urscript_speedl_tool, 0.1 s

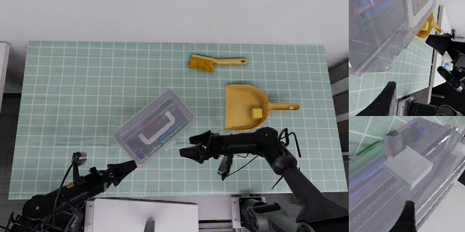R 88 710 58, -87 50 0, -44 -76 -48, 80. L -93 666 -5, 82 40 42, 37 -92 14, 98. Camera 868, 6 98 21, 100 -6 0

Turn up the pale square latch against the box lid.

speedl(in_tool([0.000, 0.000, 0.000, 0.00, 0.00, 0.00]), a=5) # right
rq_move(50) # right
speedl(in_tool([0.000, 0.000, 0.000, 0.00, -0.01, 0.03]), a=5) # left
rq_move(3) # left
